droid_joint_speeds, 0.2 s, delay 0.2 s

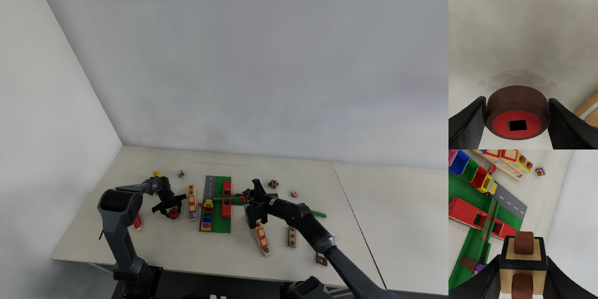R joints 30 66 -50 28 32 -113, 263 -83 279, 54 56 -63, 58 30 76, 31. L joints -2 110 -54 -13 51 -31, 273 253 34, -23 -16 -96, 55 -83 1, 51. Camera -93 -7 906, 69 4 -72, 10 -99 3

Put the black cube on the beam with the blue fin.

[0.00, 0.00, 0.00, 0.00, 0.00, 0.00, 1.00, -0.01, 0.04, 0.03, -0.01, -0.07, 0.02, 0.90]
